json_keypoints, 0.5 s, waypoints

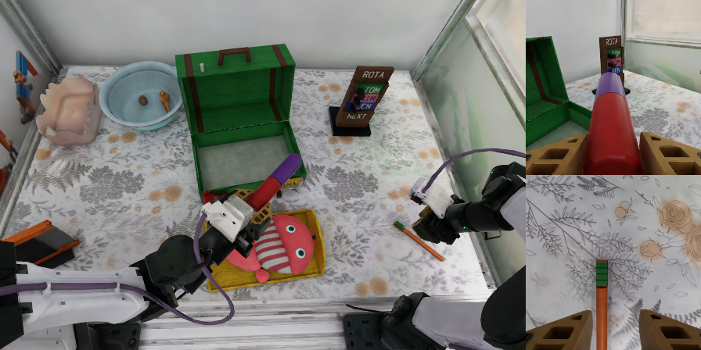R 218 -408 63, 26 21 -94, 71 -71 4, 29. L 220 -26 189, 73 -68 0, -68 -73 0, 32. Camera -5 1 702, 48 -7 -88, -4 -100 6
{"right": {"points": [186.5, -433.2, 175.4, 200.7, -390.2, 61.6, 235.3, -424.9, 63.4]}, "left": {"points": [132.7, 55.4, 188.8, 202.6, -45.6, 188.8, 238.3, -7.3, 188.9]}}

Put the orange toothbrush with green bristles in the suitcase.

{"right": {"points": [181.8, -431.5, 172.9, 193.4, -385.3, 60.1, 228.1, -419.4, 60.2]}, "left": {"points": [132.7, 55.4, 188.9, 213.6, -33.7, 188.9, 227.3, -19.1, 188.9]}}
